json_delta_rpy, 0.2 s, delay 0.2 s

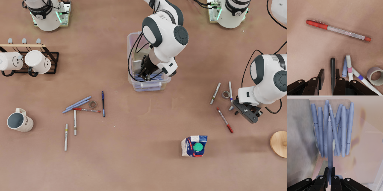R 396 11 104, 0 -42 -91, 100 4 -2, 8. L 562 502 41, -1 1 -100, -76 -65 0, 25. Camera 860 38 1059, -35 -1 -94, 1 100 -2

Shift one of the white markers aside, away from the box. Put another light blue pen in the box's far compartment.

{"right": {"position": {"x": 0.6, "y": 0.3, "z": 0.6}, "rotation": {"roll": 0.1, "pitch": -0.1, "yaw": 0.1}, "grip": 0.24}, "left": {"position": {"x": 0.0, "y": -0.5, "z": -4.6}}}
